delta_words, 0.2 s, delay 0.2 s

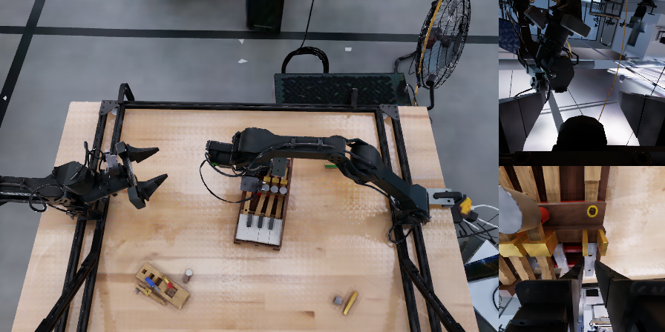R 32 954 445, 6 94 34, -99 0 16, 16. L -210 828 386, 92 -9 39, -37 16 92, 80. Camera 1040, 2 91 42, 100 -2 0

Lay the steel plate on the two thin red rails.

R right 1 down 4 tipaway 0 close 16 L right 0 tipaway 0
